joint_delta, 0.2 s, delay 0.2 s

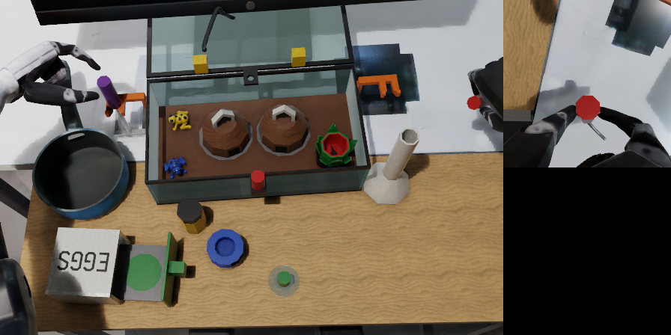R joints -48 -56 44 12 -37 4 15, 575 -339 134, 38 -10 -92, 89 32 33, 19, tips 15 96 170, 16 134 185, 0 93 117, -19 97 120, -36 103 117. L joints -56 31 16 47 28 -6 -56, 606 250 183, 3 -86 -51, 100 3 0, 42, tips -4 89 165, -3 148 176, 10 97 112, 24 100 112, 41 104 109. Camera 148 -4 874, 40 2 -91, -2 -100 -4

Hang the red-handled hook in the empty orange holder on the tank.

R483542430508620524578481i500500500m500500500 L500500500500500500500506t500501500i500499500
